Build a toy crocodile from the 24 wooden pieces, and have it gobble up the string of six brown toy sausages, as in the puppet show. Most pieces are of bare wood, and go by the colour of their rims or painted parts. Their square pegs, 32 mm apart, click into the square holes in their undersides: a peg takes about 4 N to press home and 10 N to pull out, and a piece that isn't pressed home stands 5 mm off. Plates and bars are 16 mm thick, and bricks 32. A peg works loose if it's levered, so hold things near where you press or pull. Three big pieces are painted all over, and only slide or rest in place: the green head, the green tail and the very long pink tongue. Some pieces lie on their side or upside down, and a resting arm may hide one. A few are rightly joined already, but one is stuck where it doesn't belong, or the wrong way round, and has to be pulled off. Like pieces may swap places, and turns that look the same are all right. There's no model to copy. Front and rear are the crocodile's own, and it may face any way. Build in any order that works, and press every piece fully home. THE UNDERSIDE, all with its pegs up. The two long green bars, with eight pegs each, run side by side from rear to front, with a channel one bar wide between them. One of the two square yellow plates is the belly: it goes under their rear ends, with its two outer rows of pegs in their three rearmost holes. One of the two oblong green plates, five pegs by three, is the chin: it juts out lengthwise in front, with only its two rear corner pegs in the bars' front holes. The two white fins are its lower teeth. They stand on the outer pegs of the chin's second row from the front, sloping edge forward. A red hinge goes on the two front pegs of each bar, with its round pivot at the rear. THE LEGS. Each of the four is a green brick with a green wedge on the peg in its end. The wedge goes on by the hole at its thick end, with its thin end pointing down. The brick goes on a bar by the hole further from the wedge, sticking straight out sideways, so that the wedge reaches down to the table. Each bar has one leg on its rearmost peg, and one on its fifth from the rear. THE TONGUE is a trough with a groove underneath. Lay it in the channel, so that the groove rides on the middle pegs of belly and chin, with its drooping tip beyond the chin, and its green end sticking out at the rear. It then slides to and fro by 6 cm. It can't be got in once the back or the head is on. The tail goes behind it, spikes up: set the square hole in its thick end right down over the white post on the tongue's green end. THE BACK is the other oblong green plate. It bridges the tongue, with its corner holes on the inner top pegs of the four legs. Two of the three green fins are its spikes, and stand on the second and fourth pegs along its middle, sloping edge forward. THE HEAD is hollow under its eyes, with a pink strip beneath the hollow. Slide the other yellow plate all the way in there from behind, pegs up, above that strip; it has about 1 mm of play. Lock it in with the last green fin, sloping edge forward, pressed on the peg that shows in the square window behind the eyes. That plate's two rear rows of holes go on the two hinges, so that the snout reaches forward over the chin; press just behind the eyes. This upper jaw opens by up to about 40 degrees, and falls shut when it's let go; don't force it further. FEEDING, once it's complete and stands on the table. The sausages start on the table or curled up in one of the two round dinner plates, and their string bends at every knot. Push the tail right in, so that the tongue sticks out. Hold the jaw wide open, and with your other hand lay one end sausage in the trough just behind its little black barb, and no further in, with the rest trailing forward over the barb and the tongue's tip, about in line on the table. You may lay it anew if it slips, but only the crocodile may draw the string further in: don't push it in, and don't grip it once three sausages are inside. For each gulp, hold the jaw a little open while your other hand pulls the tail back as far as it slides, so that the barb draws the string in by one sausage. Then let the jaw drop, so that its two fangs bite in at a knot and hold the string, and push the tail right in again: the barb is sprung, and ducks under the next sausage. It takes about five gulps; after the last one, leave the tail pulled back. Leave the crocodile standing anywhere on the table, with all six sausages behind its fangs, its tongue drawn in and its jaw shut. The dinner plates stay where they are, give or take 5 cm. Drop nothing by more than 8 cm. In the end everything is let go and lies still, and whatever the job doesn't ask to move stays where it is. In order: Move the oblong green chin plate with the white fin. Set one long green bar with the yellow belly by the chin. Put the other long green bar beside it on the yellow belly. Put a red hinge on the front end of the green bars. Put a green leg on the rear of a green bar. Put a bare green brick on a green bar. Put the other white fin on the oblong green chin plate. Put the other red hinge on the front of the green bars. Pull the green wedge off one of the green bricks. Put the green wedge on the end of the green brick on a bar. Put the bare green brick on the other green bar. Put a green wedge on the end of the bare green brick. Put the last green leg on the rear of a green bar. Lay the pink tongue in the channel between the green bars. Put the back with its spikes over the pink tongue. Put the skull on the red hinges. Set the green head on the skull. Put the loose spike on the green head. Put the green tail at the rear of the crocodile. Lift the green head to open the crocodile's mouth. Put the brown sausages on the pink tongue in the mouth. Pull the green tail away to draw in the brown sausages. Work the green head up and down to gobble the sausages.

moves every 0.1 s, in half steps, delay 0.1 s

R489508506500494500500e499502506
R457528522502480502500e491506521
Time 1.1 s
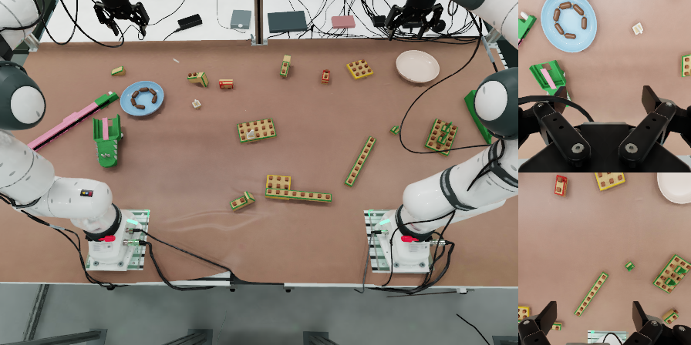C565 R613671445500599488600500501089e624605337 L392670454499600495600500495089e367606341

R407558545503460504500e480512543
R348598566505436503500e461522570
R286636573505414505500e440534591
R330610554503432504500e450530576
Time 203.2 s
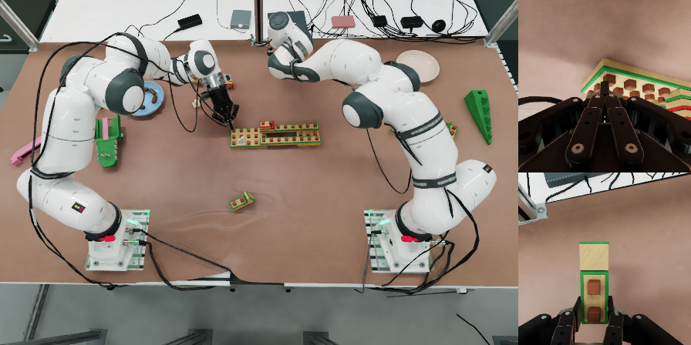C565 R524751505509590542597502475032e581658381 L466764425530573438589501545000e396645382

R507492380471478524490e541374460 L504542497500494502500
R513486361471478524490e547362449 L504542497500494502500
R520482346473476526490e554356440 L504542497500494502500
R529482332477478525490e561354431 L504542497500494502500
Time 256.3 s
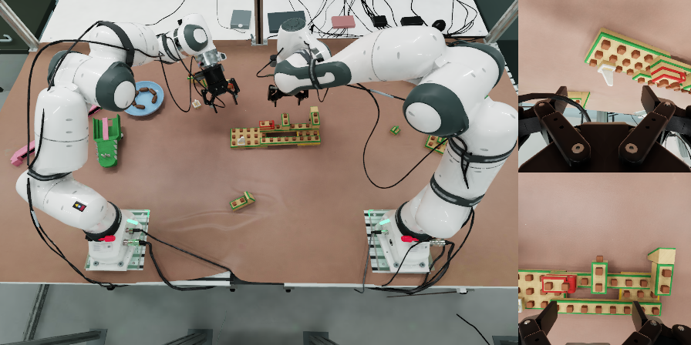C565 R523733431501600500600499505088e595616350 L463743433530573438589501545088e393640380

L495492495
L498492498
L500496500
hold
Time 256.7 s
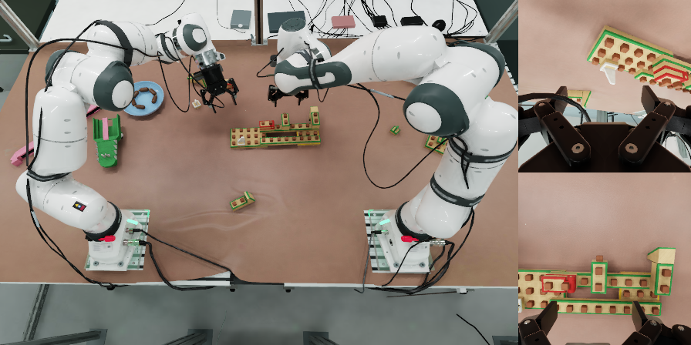C565 R523733431501600500600499505088e595616350 L462742432530573438589502546088e392639380

L504502501
L504504501
L503504504
L503504504
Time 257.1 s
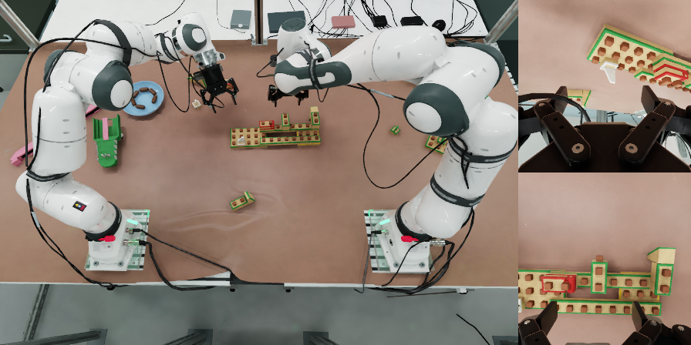C565 R523733431501600500600499505088e595616350 L463742432531573439589501546088e392638380

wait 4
L493506507502500502500e500502502
L475520522509498509500e497494496
L447538542521494519500e495484491
L418552562534492527500e489472481
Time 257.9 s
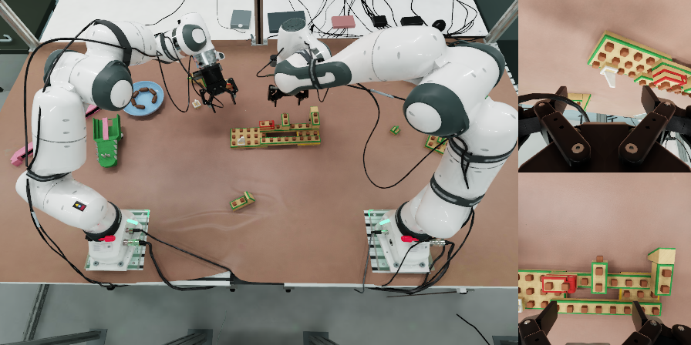C565 R523733431500600500600500505088e595616350 L460745435528577443588503547088e391638379

L390554576545490532500e486458472
L370544583551490535500e482446462
L361526584555492535500e479438452
L362508580557494532500e479436449
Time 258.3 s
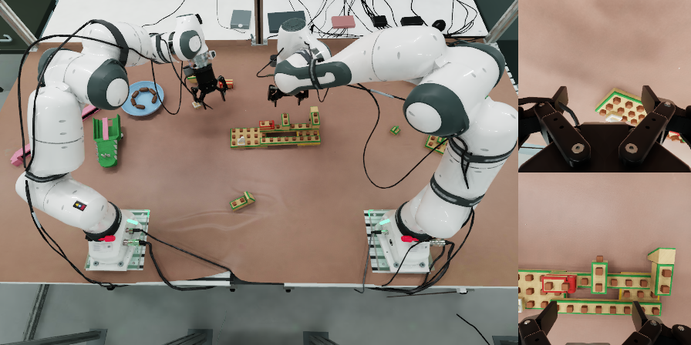C565 R523733431500600500600500505088e595616350 L443755451515593467585505552088e389634377

L377492572555498529500e479438449
L395482557548500524500e481444450
L419478540539502517500e484454456
L444482520526502510500e489466465
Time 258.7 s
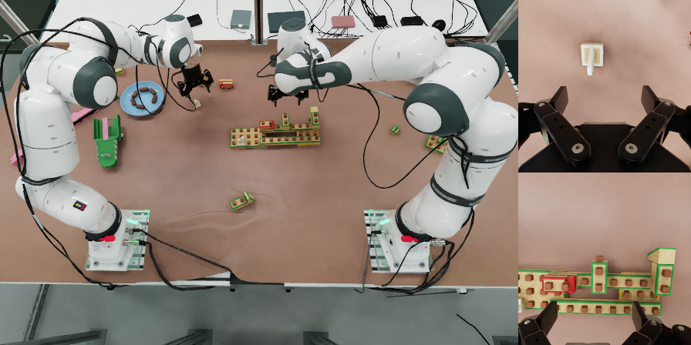C565 R523733431500600500600500505088e595616350 L428755463503600493585501553088e387628372

L464486505515500506500e495476477
L477492497507500505500
L485494496
L488494498
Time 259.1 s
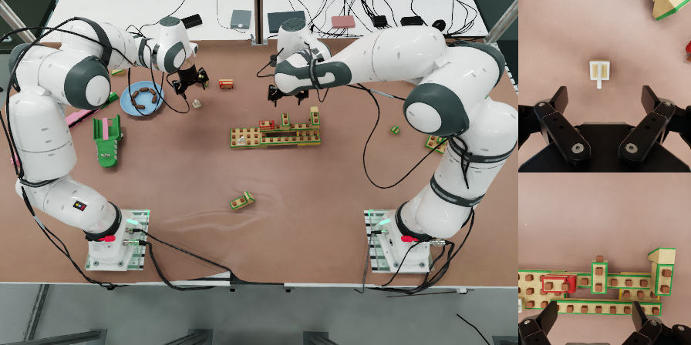C565 R523733431500600500600500505088e595616350 L425754464501600499586499552088e385625370

L488494500
L490494499
L490494499
L493494497
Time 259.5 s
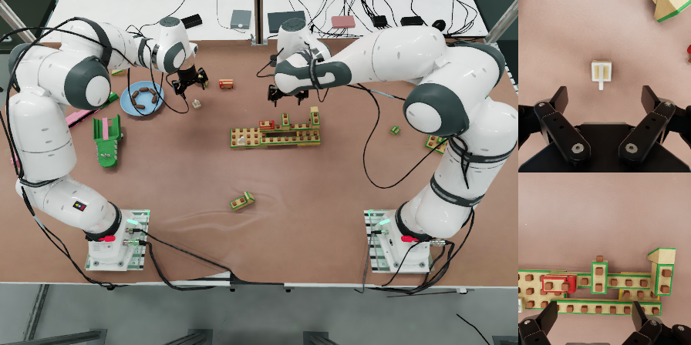C565 R523733431500600500600500505088e595616350 L424753464500600500585500552088e385624369

L495496497
hold
hold
hold
